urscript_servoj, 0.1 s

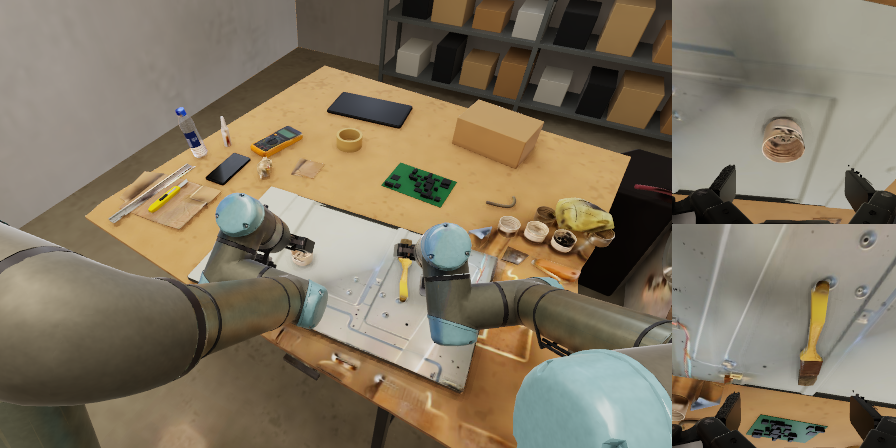R joints 108 -66 109 -171 -100 12, 639 -5 154, 62 3 -78, -4 100 0, 88. L joints 78 -76 123 -171 -87 -5, 618 319 145, 56 -5 -83, 9 100 0, 88. Camera -21 73 882, 70 14 -70, 20 -98 0
servoj([1.8813, -1.1547, 1.9025, -2.9866, -1.7417, 0.2163]) # right
rq_move(0) # right
servoj([1.3567, -1.3335, 2.1485, -2.9858, -1.5100, -0.0935]) # left
rq_move(0) # left

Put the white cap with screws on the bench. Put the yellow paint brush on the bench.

servoj([1.9191, -0.9766, 1.7796, -3.0642, -1.7715, 0.2337]) # right
servoj([1.3614, -1.2167, 2.1038, -3.0595, -1.5126, -0.0896]) # left
